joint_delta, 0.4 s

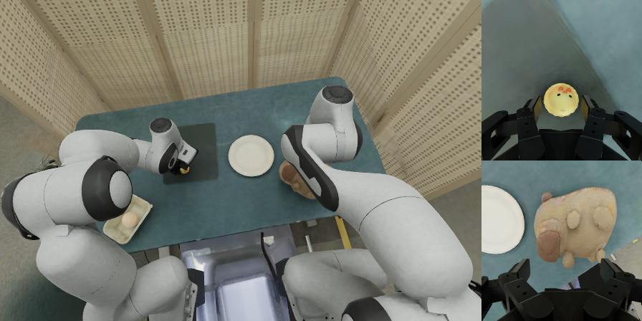R joints -1 -31 -3 -152 -2 122 -15, 368 -272 266, 0 0 -100, -54 -84 0, 85. L joints 23 20 -26 -139 21 156 58, 483 202 41, 0 0 -100, -83 55 0, 50. Camera 2 -19 1063, 43 -3 -90, -10 -100 -1

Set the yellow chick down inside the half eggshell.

R500500500499500500500501 L544414440489409439566501
